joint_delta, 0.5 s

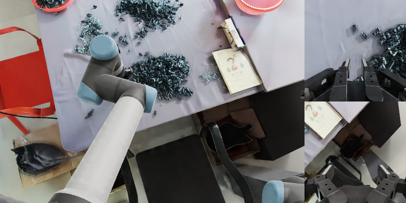R joints -203 -117 117 -89 -91 19, 320 -391 301, -3 -1 -100, -66 -75 2, 85. L joints -212 -56 91 -125 -90 -38, 626 159 46, -1 0 -100, 11 -99 0, 22. Camera 316 99 834, 23 -6 -97, -26 -96 0

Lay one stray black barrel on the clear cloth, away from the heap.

L516530450520500475501
